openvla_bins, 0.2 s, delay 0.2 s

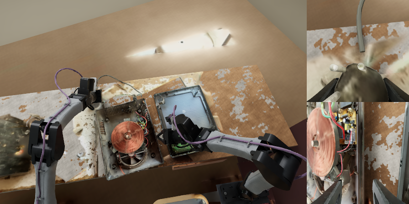R 39 162 900, -68 15 72, 73 9 67, 34. L -324 -39 1079, -4 -14 99, 100 -5 4, 48. Camera 951, 0 -47 -88

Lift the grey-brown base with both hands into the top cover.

128 127 128 128 128 128 98 128 128 128 128 128 128 13
